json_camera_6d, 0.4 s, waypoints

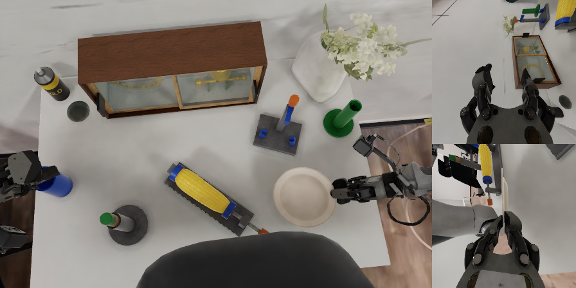R 280 117 851, -86 21 47, 44 -17 88, 3. L -328 46 690, 91 -41 12, 0 29 96, 60. Camera 975, 0 -28 -96
{"right": {"position": [0.280, 0.117, 0.851], "rotation": [-0.266, -0.962, -0.059, 0.437, -0.175, 0.882], "gripper": 0.003}, "left": {"position": [-0.328, 0.046, 0.690], "rotation": [0.424, 0.867, -0.261, -0.001, 0.289, 0.957], "gripper": 0.060}}

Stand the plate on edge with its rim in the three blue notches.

{"right": {"position": [0.241, 0.040, 0.869], "rotation": [-0.371, -0.780, -0.505, 0.364, -0.622, 0.694], "gripper": 0.000}, "left": {"position": [-0.328, 0.046, 0.690], "rotation": [0.424, 0.867, -0.261, 0.000, 0.289, 0.957], "gripper": 0.060}}
